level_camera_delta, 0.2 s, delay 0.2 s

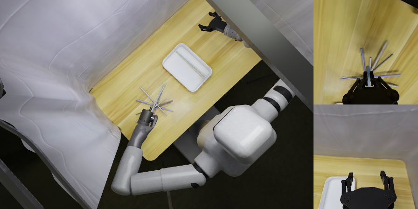R 249 1125 470, -61 58 54, 65 -2 76, 72. L -41 1368 -21, 2 100 -1, -92 3 39, 7. Camera 1457, 0 100 4, 100 0 0

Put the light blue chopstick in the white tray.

R500500500500500500500 L548500542498480495493
